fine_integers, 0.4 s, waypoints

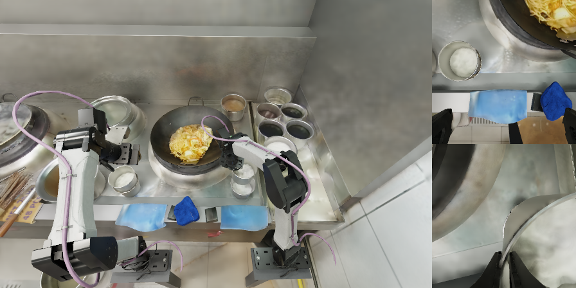R 374 -101 156, 27 -12 -96, -26 -97 5, 6. L 276 299 366, 46 -2 -89, -3 -100 1, 90. Camera -128 -9 917, 64 -2 -77, -2 -100 1
37395,-10082,15627,30044,-3801,4327,559,27597,29916,36636,30383,-484,7418,8960

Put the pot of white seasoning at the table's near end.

33786,-24350,18079,29868,-3766,3941,0,27589,29910,36648,30378,-473,7420,8960
